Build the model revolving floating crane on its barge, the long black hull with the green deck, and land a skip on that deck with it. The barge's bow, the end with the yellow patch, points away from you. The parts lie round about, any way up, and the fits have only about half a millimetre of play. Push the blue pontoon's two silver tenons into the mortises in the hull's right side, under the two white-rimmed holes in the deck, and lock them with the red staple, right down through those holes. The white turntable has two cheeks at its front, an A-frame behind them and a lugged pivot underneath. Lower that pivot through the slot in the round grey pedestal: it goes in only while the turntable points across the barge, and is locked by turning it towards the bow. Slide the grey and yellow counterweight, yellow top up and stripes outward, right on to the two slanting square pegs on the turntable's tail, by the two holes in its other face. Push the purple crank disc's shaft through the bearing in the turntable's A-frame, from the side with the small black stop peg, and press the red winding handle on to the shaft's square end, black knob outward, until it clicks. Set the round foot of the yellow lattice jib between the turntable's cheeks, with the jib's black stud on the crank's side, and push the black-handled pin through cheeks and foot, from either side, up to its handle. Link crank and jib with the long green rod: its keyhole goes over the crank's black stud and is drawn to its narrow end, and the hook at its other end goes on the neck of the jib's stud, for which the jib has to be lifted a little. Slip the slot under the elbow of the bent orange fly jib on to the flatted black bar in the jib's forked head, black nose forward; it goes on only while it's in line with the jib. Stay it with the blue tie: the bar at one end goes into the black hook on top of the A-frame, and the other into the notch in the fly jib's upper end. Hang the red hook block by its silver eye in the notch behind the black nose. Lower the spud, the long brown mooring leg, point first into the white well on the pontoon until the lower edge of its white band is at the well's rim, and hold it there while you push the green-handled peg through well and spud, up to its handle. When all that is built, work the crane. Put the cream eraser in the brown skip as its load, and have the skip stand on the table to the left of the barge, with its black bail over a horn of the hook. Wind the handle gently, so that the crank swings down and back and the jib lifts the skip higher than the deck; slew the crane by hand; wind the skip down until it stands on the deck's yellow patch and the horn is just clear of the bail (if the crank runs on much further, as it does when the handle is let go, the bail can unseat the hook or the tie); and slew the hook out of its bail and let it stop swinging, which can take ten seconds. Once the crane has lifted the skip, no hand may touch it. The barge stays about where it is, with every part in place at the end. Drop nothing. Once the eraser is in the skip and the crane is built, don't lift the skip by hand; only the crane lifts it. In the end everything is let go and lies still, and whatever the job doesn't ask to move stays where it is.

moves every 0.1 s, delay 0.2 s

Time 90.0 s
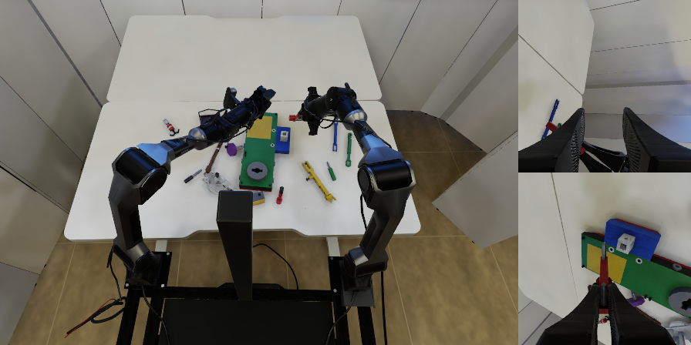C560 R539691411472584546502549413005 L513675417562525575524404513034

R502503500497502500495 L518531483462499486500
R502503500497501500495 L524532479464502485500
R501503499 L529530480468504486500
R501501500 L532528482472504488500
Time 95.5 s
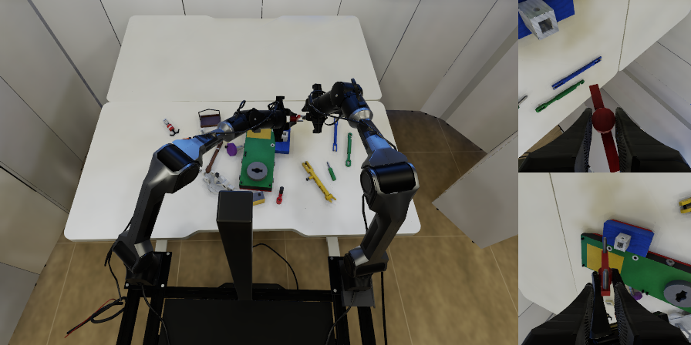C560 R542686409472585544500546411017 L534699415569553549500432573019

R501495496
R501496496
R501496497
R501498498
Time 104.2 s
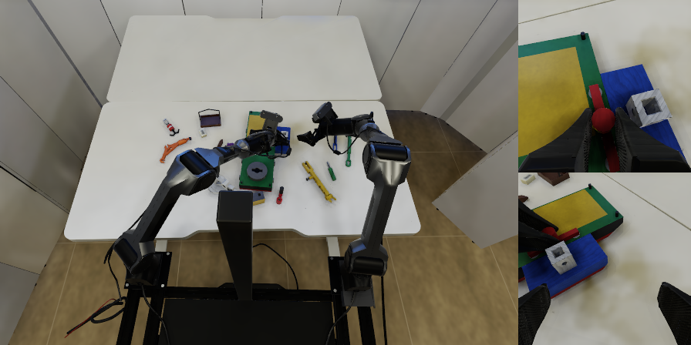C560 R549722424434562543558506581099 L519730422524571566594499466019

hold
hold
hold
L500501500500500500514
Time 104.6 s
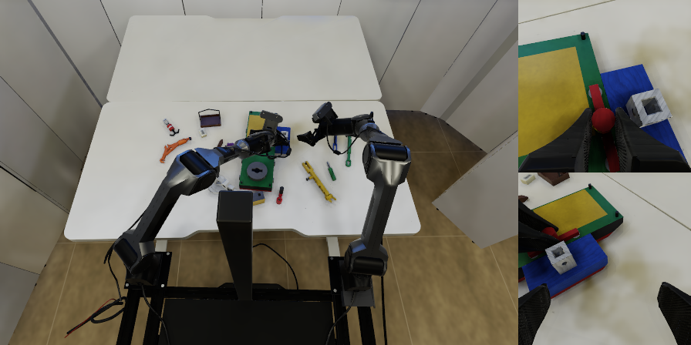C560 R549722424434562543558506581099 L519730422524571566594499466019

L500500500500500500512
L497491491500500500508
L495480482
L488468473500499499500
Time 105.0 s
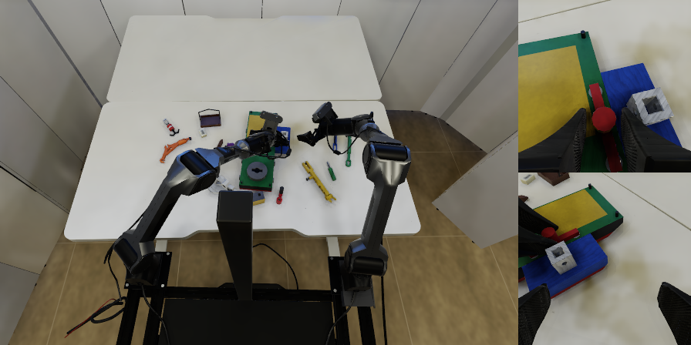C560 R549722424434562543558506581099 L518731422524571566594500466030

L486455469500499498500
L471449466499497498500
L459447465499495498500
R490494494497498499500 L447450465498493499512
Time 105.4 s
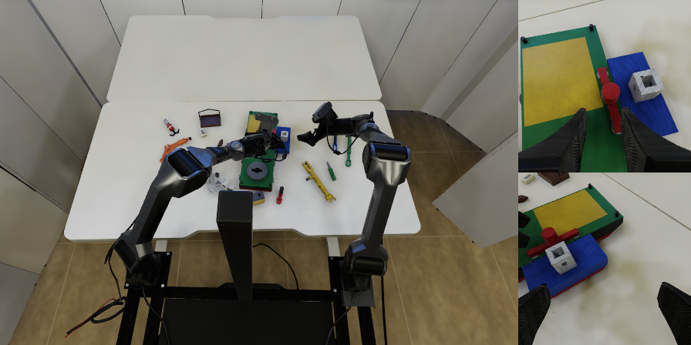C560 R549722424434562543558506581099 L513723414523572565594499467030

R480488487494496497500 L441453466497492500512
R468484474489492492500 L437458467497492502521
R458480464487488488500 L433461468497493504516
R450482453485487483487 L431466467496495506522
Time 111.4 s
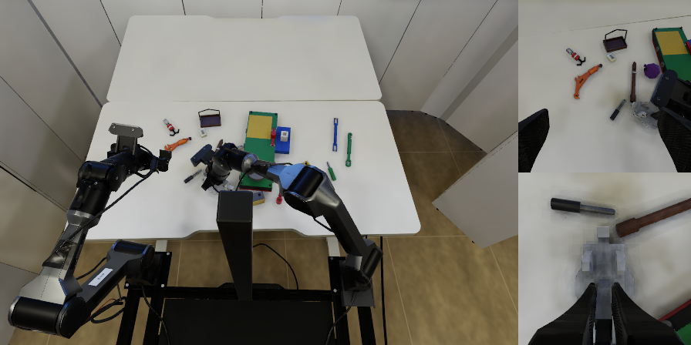C560 R467729373474595519562501579012 L430673363512569572599499484099

R525445510500479503490
R532444514501473505490
R548451519503468503490
R559460518504467501490
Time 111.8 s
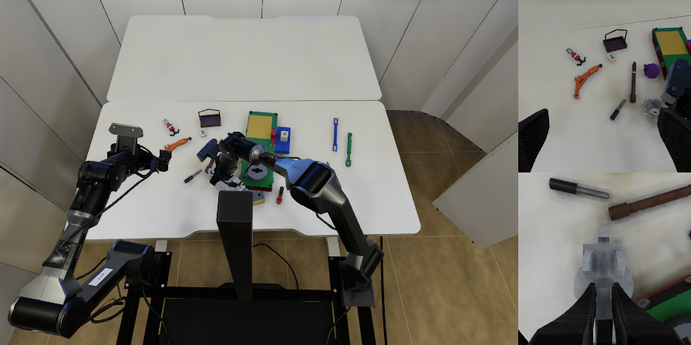C560 R475722374475596510552504585012 L430673363512569572599499484099

R558471513504470500490
R554478510505473500490
R533491506505482502490
R515503502504489503490
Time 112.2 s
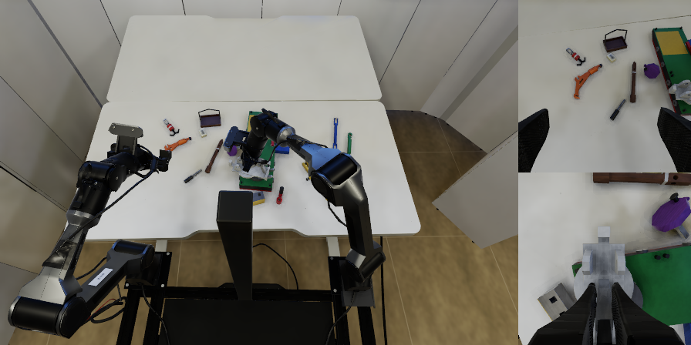C560 R496715382475597502522504597012 L430673363512569572599499484099

R500499500504494504490
R494495499504496503490
R493495498503497503490
R493495499503498503490
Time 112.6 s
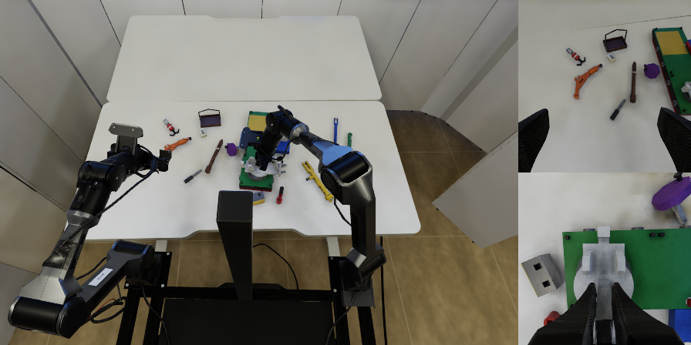C560 R504717383475597500511503599012 L430673363512569572599499484099

R493495499503498502490
R493495499503499502490
R493495499503499503490
R493495499503499503490
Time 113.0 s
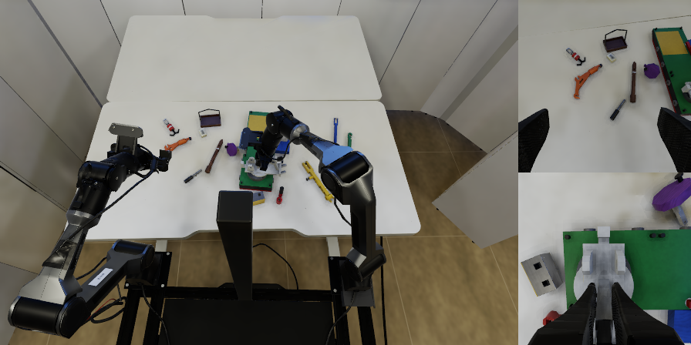C560 R504717383474597500510503599012 L430673363512569572599499484099

R495497499502499501490
R497498499
R495497499
R494497499
R493497499
R491497499503498501490
R491497499503498501490
R491496500504498501490
R490496500503498502490
R490496500503498502490
R491496500503498502490
R491497500503498501490
R491497500503499501490
R491496500503499502490
R492496500503499502490
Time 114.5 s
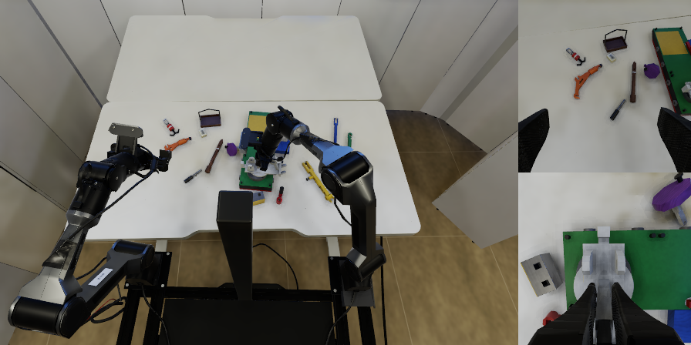C560 R504717383474597500510502599012 L430673363512569572599499484099

R494497500502499501490
R495497499
R498497499
R498497499
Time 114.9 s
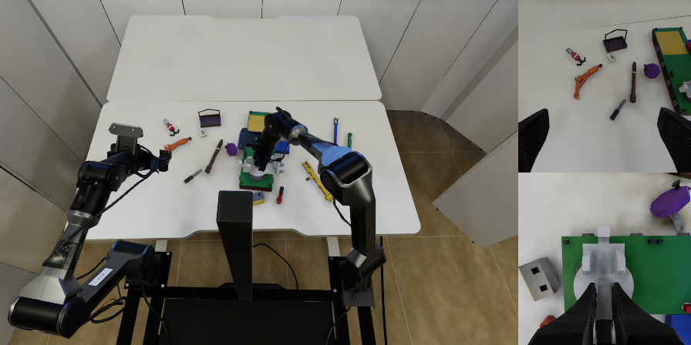C560 R502717383474596502509500600012 L430673363512569572599499484099

R499497499
R500497499
R501496501
R501496501
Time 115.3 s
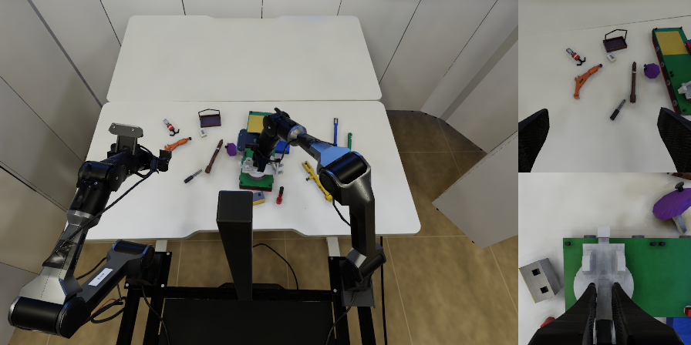C560 R502717383474597502508500600012 L430673363512569572599499484099

R501496501
R501496501
R500496500
R500497500
R500497500
R500497500
R500497500
R500497500
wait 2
R500501500
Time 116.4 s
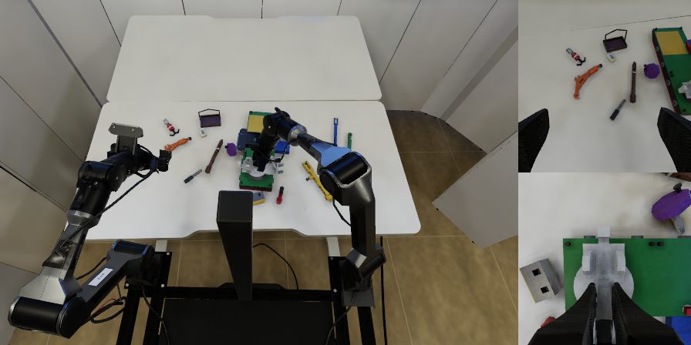C560 R502717383474596502509500600012 L430673363512569572599499484099

R500502500
R500503500
R500503500
R501503500
R500503500
R500503500
R500503499
R500503500
R500503500
R500503500
R500503500
R500502500
R500502500
R500502500
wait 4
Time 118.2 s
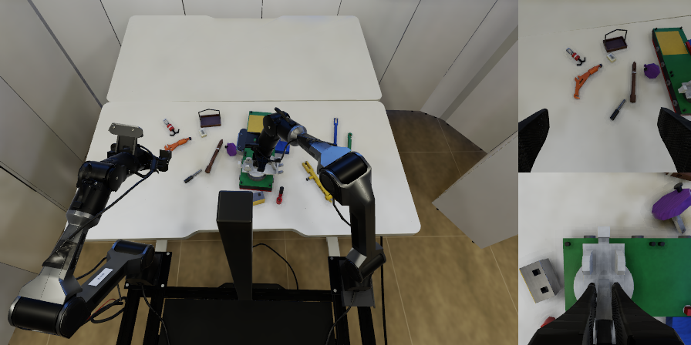C560 R502717383474596502509500600012 L430673363512569572599499484099

R500501500
R500502500
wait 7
R500500500
R500501500
hold
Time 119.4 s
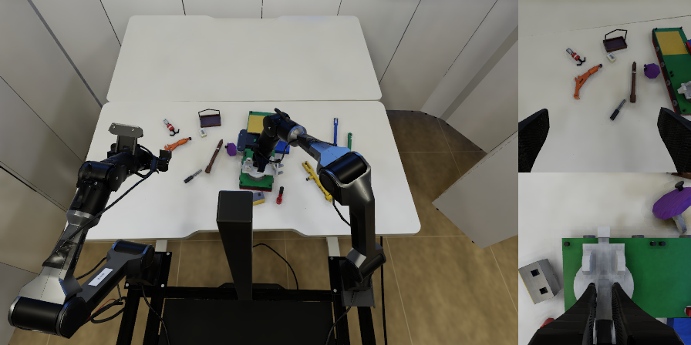C560 R502718383474596502509500600012 L430673363512569572599499484099

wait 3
R500502500
R500505500
R500507500
R500507500500500501490
R500505500
R500502500
hold
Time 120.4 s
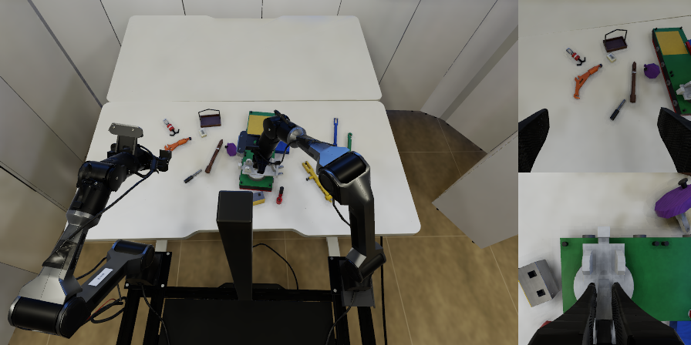C560 R502720383473596502509500600012 L430673363512569572599499484099

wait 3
R500500500500505500490
R500499501500510500490
R500500501500517500490
R500500502500522500490
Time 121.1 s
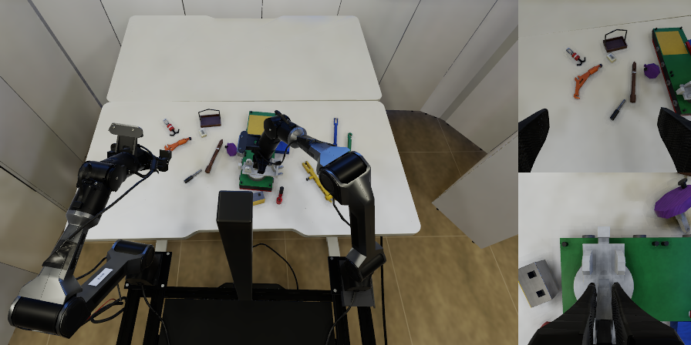C560 R502720383473596503511500599012 L430673363512569572599499484099

R500500502500524500490
R501500502500525500490
R501500502500525500490
R501500502500525499490
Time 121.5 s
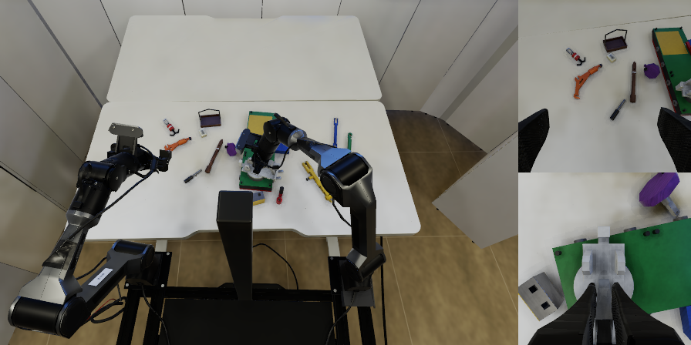C560 R502720383474596508533501594012 L430673363512569572599499484099

R501500502500525499490
R501500502500525500490
R501500502500525500490
R501499502500526500490
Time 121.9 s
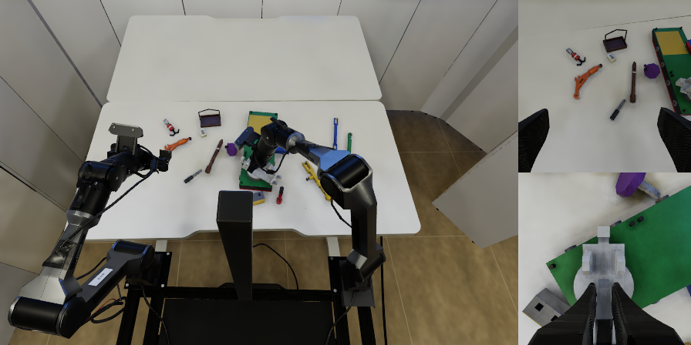C560 R502720383477596515557501582012 L430673363512569572599499484099

R501500502500526500490
R501500501500526500490
R501500501500525500490
R502500501499525500490
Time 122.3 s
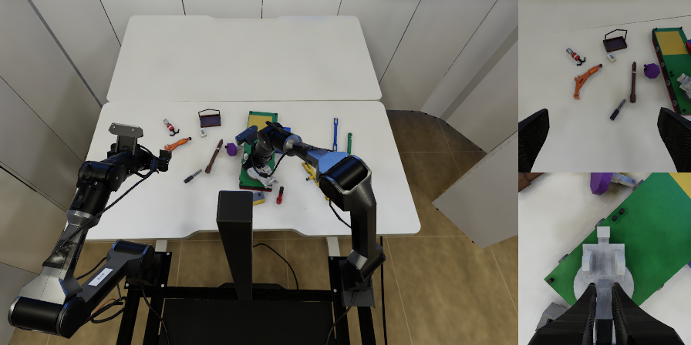C560 R503720384482596520577501563012 L430673363512569572599499484099

R502500501499525500490
R502500501499526499490
R502500501499526499490
R502500501499526498490
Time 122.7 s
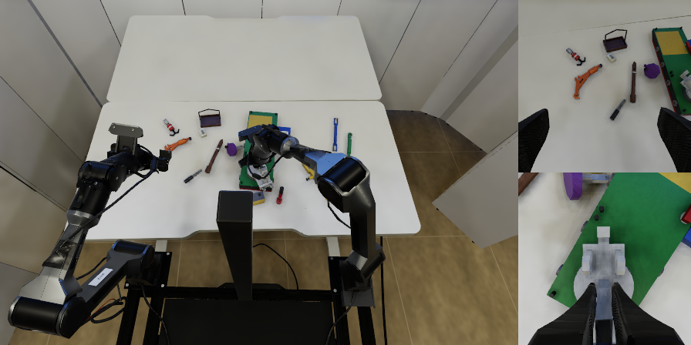C560 R503720384487596524591502540012 L430673363512569572599499484099

R502500501499525499490
R502500501499525499490
R502500501500524499490
R502500500500523499490
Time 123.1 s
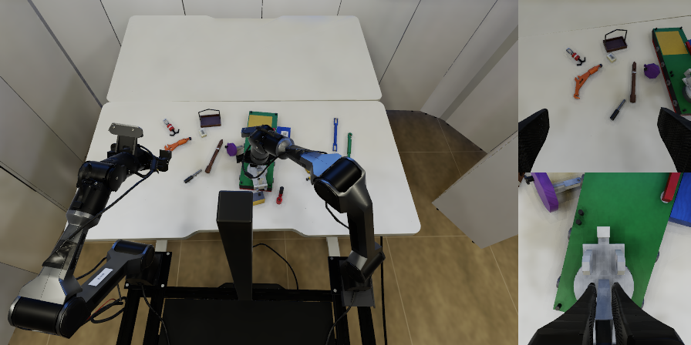C560 R504720384494596526599502515012 L430673363512569572599499484099

R501500500500516498490
R501500501500509498490
R501500501500504498490
hold
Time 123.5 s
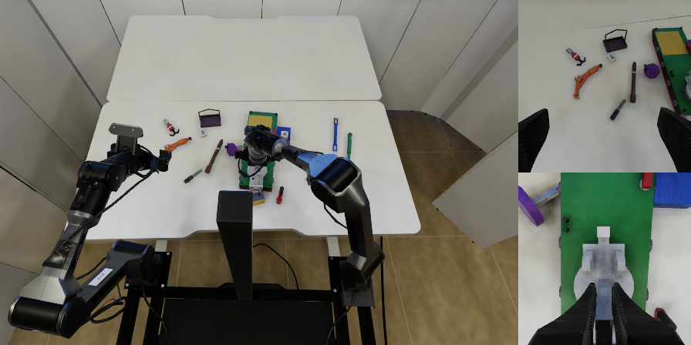C560 R504720384500596526600502493012 L430673363512569572599499484099

hold
R500500500500501499514 L505501499497504502500
R499500500500499500512 L511503499495508505500
R499487496500499501509 L521511492491514507500
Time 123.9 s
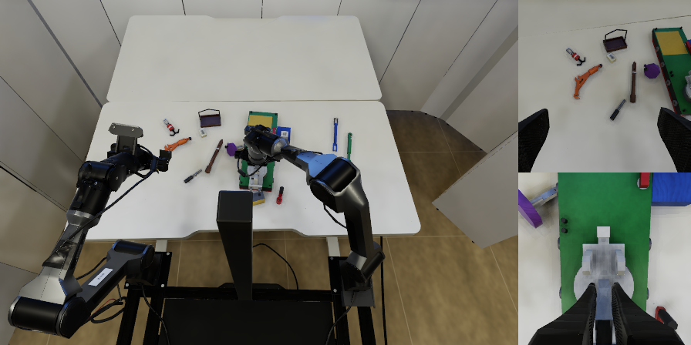C560 R504720384501597526600502492013 L430673363512569572599499484099

R500473493 L527521486486517508500
R500456487500498502500 L530534477481522511500
R500443482499497503500 L532542472479525514500
R510431484502496505500 L529544471481529517500
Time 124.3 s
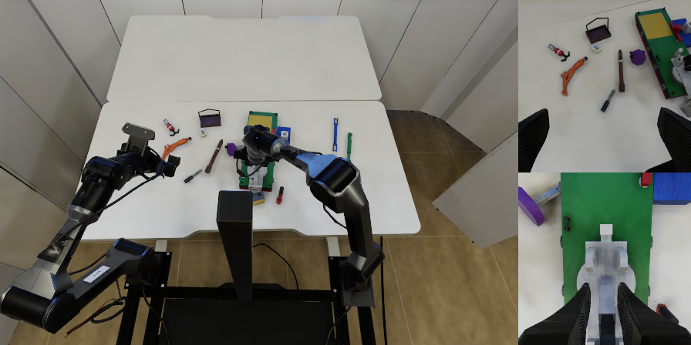C560 R503718383500597526600502492023 L438676360519575563595502468099

R520425487505496506500 L525545472483530520500
R537428504514500505506 L520542476487532521495
R550434519522504503506 L517539480489533522495
R560443531528508501516 L516534486492534521494
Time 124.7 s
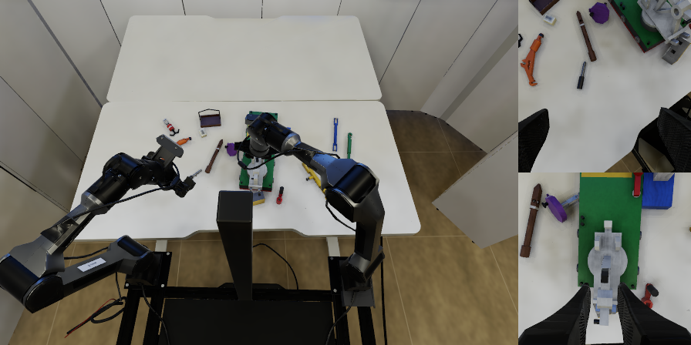C560 R505697378494595530600508495024 L448688352522588541578509439098

R563447537532510500513 L516531490494535521500
R563447538535509500519 L515527493496535521494
R562445536536507500514 L516525496498535520500
R560443530538502499520 L518521500499536519494
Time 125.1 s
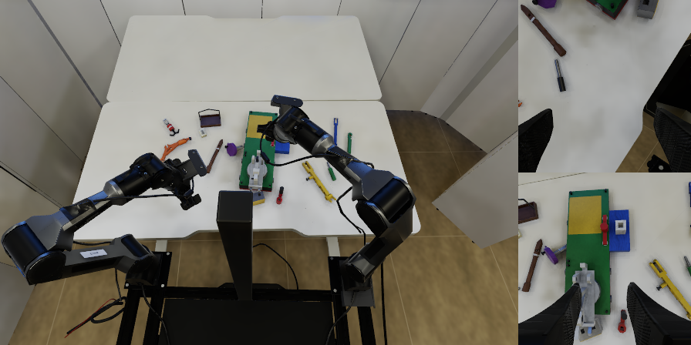C560 R523679386496583556599511490044 L455699347514595527546518413091

R557442525540498498514 L521519503500536518500
R546450512538490496519 L524517506501537517495
R536459502536484493513 L526516507501537516500
R518483485527475491519 L528515508502537516494
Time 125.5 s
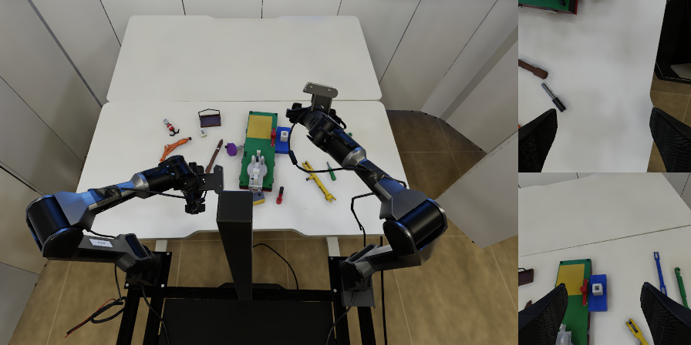C560 R542663396499553585599513492069 L462706347504597522504522402083

R504504473520469489514 L530515508502536517495
R491529460510465488515 L533515508503536517495
R484545452504464487509 L536515509503536517500
R480554446499465490500 L539516508504536518500
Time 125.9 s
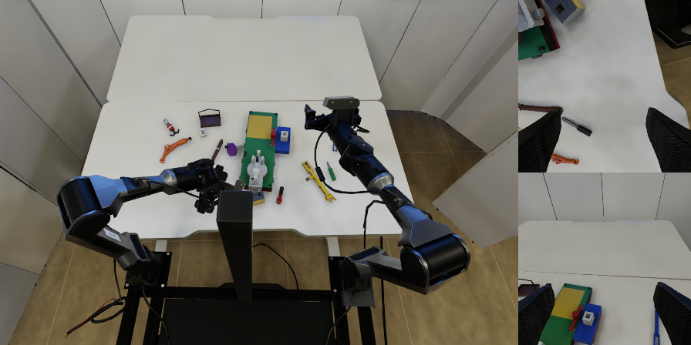C560 R549661391475528593597502526095 L474712349496597524455520413076

R480557444496468493500 L541516507504536518500
R481553445496471497500 L544517505506535519500
R482549447497474501500 L545518504507534519500
R485538456500480502500 L542519503507530518500
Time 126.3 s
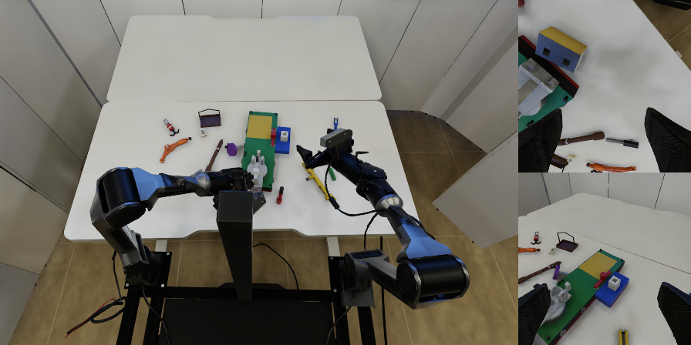C560 R543679376449536578583498555099 L487717350492595531425515436075

R488531466501485502500 L539519503507526516500
R495517482501493502500 L524523508506517512500
R499507493502497501500 L510528512505510509500
R501501498 L500520510503504506500
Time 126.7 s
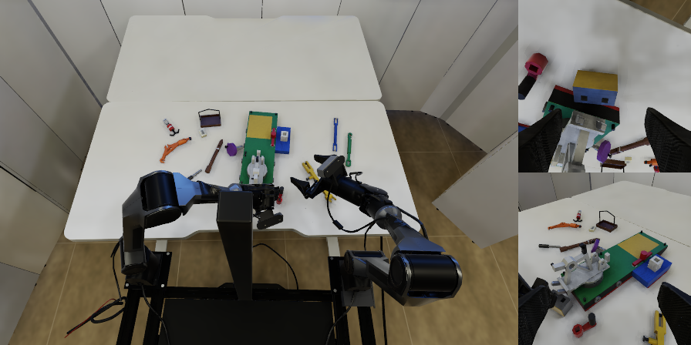C560 R538692362432537563568501573099 L503724351490591541406506466075

L499511507502501503500
L497503505
L496501504
L496501504
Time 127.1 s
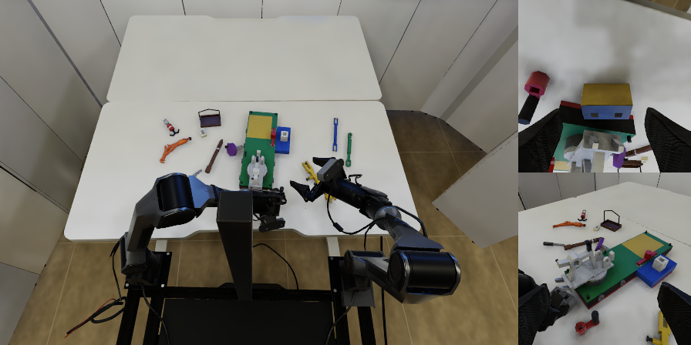C560 R537693361431536562567500574099 L505730352489589544404501473075

L496502504
L497501503
L497501502
L498500501
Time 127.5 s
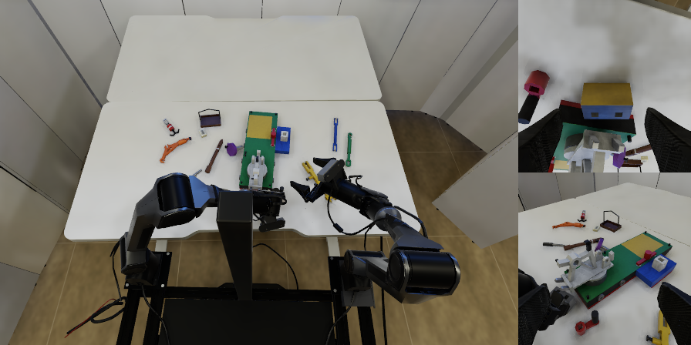C560 R537693361431535563567500574099 L505730353488589545404501473075

L498500501
L498500500
hold
hold
hold
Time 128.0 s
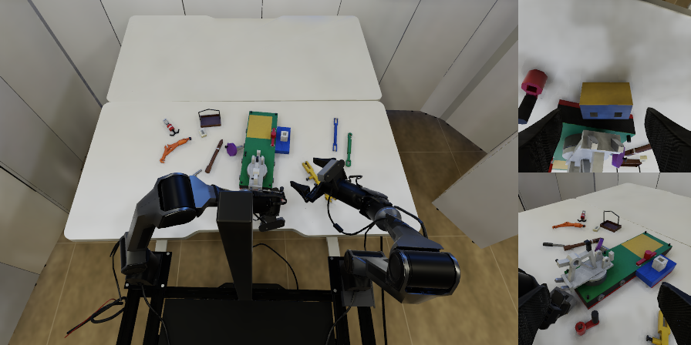C560 R537693361431535563567500574099 L505730353488588545404501472075

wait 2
L498508505
L497514509
L498515508
L498515507500501500500
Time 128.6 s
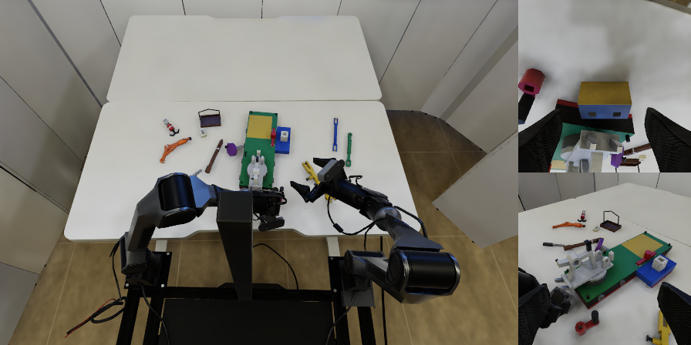C560 R537693361431535563567500574099 L504731354487588545404500471075

L498514505
L498514504500501501500
L498513504
L498511503
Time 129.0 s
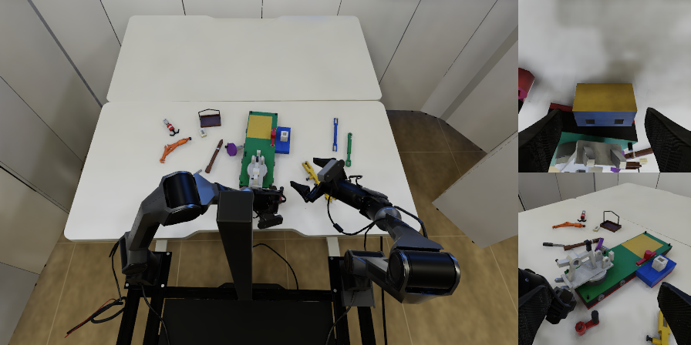C560 R537693361431535563567500574099 L503735357486588546404500471075

L499509503
L498509503
L498510502
L499508501
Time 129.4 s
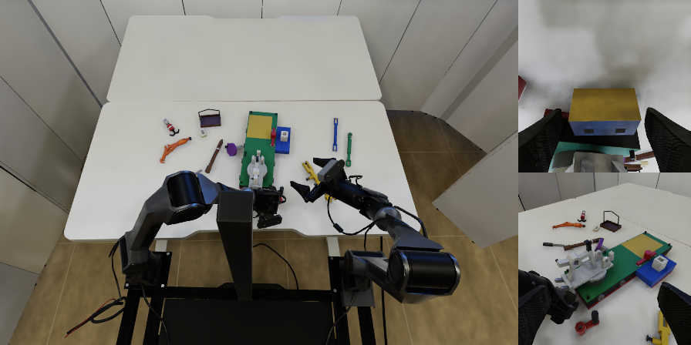C560 R537693361431535563567500574099 L503737359485587546404499471075

L499506499
L500504499500500500470
L500503498500500500470
L500503498500501500484
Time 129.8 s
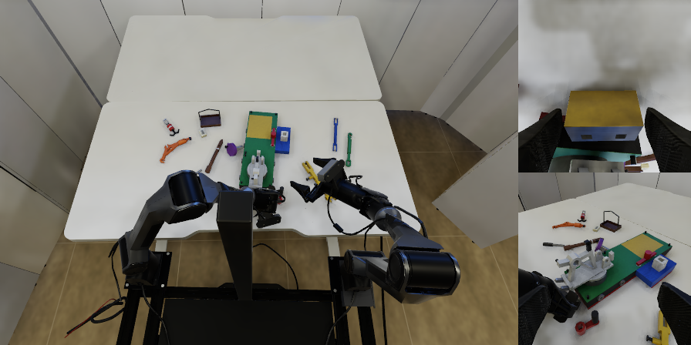C560 R537693361431535563567500574099 L502739360485587546404499471068

L500503498499501500489
L500503498499501500489
L500503498500501500489
L500503498
L500502499
L499502499
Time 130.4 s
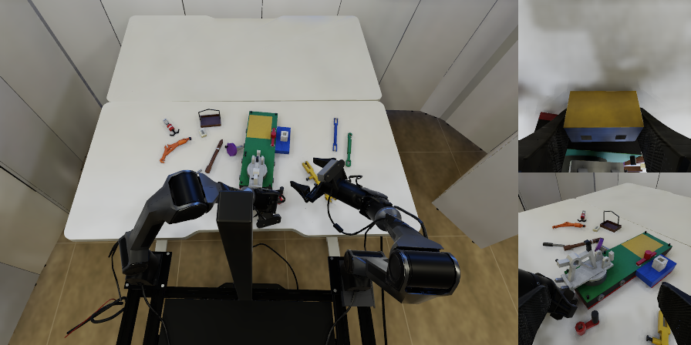C560 R537693361431535563567500574099 L502739360485587547404499471056

L499502499
L499502499
L499502499
L499502499
L499502499
L502491496
L505481492
L504482485501505502490
L504482479504509505490
L505480476502513503490
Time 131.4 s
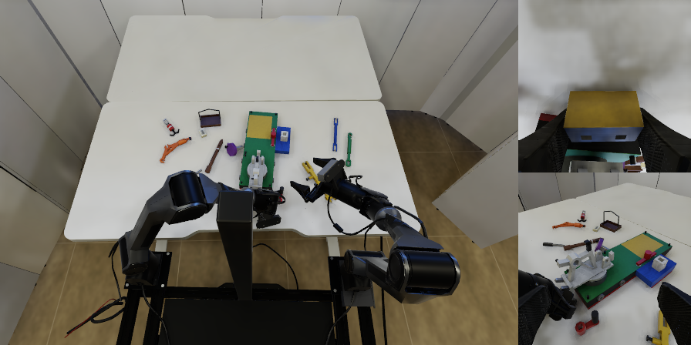C560 R537693361431535563567500574099 L502739357484587546404498472056

L504478476498516501490
L502476484495518495490
L501476489494519491490
L504480488495518484490
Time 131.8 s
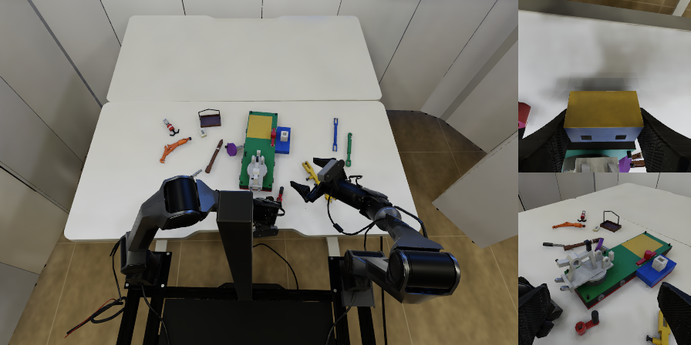C560 R537693361431535563567500574099 L502735349489588547401494488056

L506483486495517479490
L514487484493507474490
L521489483491498471490
L526490486488489471490
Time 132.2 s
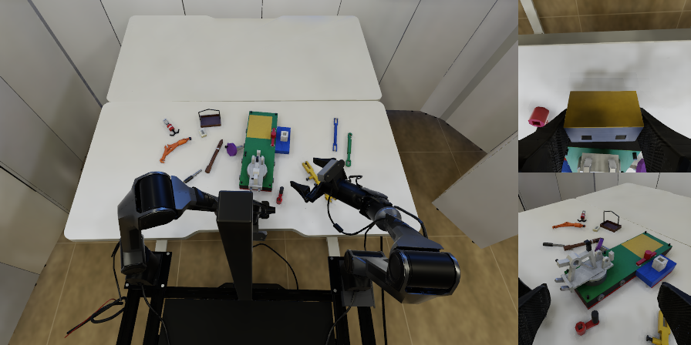C560 R537693361431535563567500574099 L501733344509591539400508504056

L527490489487484472490
L528489492485480475490
L529488494484478476490
L530488496484477477490
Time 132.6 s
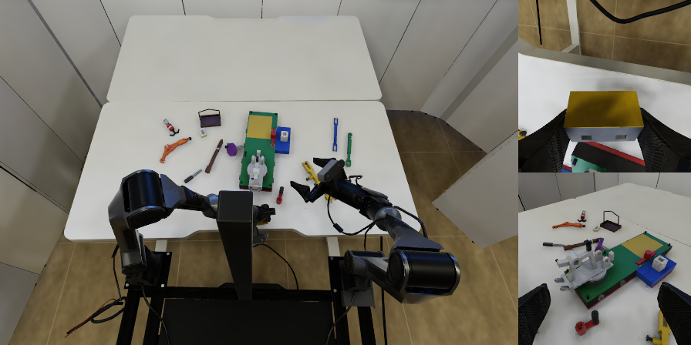C560 R537693361431535563567500574099 L506734339530591529406533492056

L530489496483477477490
L530491497482477479490
L530491497481477479490
L530491498481477479490
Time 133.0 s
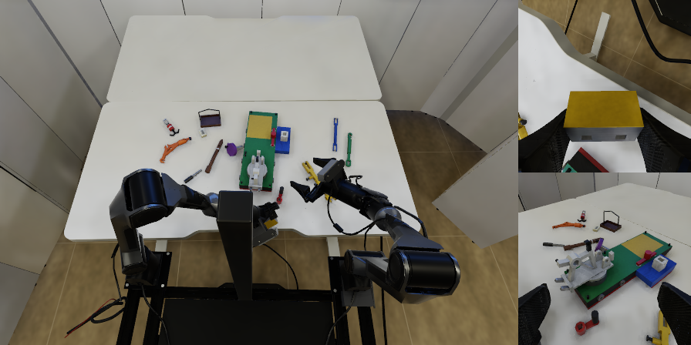C560 R537693361431535563567500574099 L514733336543588521421548463056

L532489500481477479490
L532489501481478478490
L532488501480478478490
L526487503486485483490
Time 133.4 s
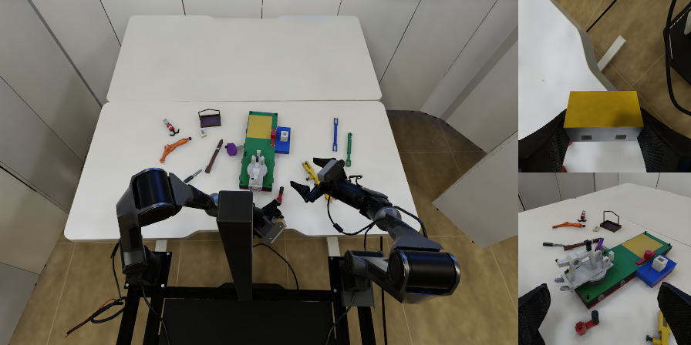C560 R537693361431535563567500574099 L521735333555582514445548432056

L518486503493492489490
L513486504499497493490
L511486505501499495490
L511486505501499495490
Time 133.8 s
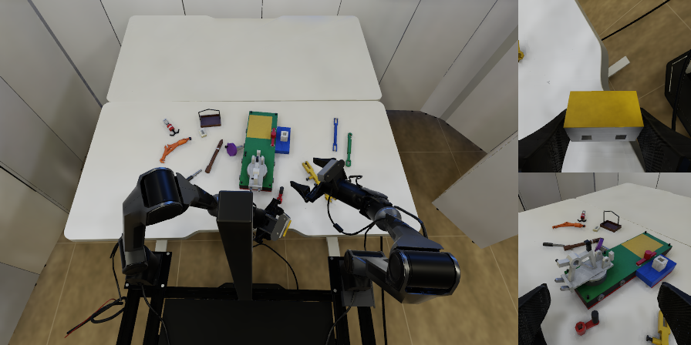C560 R537693361431535563567500574099 L525735333561579512459544420056

L511487505501499495490
L510488504501499495490
L507490503501500496490
L504493502
